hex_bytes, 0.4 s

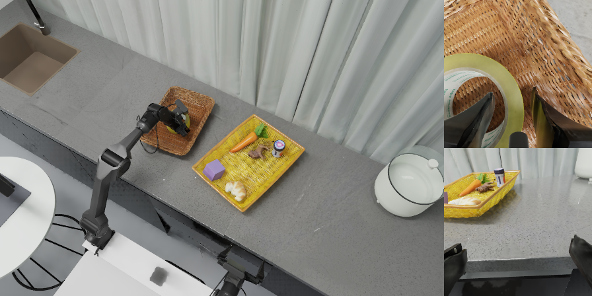R 90 1235 279, 46 21 87, 87 9 -48, 115. L -169 1251 837, 40 87 28, 55 2 -84, 43. Camera 1293, 0 86 50, 100 0 0

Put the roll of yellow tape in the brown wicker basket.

8008008008008008000148838014C57F18CC8089EF
